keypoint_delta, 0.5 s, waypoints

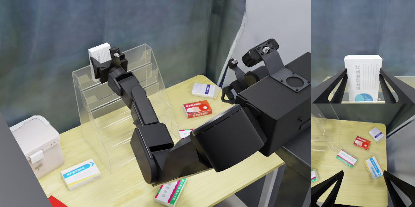R 287 1063 1242, -36 82 45, 78 0 63, 99. L -188 903 1255, -56 -15 81, 82 0 57, 68. Camera 1270, 0 67 74, 100 0 0

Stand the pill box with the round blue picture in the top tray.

L501500501519500514479500486
